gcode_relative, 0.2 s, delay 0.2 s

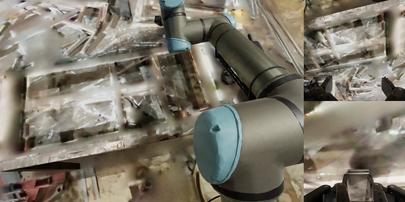R 901 -1 19, 48 -5 -88, 12 99 0, 35. L 375 361 420, 48 1 -88, 2 100 2, 88. Camera 282 57 670, 35 2 -93, 3 -100 -1

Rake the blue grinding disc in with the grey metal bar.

T1 G91 G1 X-22.8 Y-8.2 Z0.6 A0.0 B-0.1 C-0.9 S0.3
